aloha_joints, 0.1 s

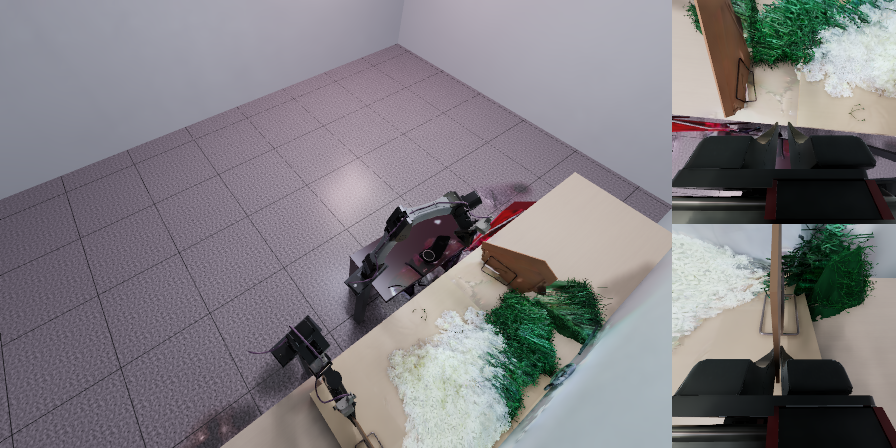R joints -2 105 17 78 9 1, 389 -266 51, 97 -18 -16, -18 -98 2, 5. L joints 65 108 111 -66 49 54, 275 566 246, 81 -4 -58, -4 -100 1, 14. Camera 378 -354 1431, -41 40 -82, 70 72 0
[1.135, 1.886, 1.942, -1.146, 0.853, 0.948, 0.16, -0.027, 1.835, 0.300, 1.368, 0.165, 0.009, 0.05]

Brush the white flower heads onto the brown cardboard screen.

[1.135, 1.886, 1.942, -1.146, 0.853, 0.948, 0.16, -0.030, 1.893, 0.302, 1.404, 0.150, 0.023, 0.00]
